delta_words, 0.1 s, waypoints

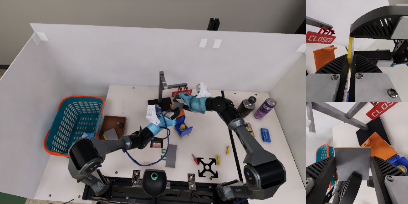R 141 719 493, -54 67 50, 73 67 -11, 61. L 122 738 467, 72 7 69, 55 -68 -49, 5. Camera 952, 1 82 57, 100 -1 0

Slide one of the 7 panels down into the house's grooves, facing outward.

R tipaway 0 open 17 L tipaway 0 close 5
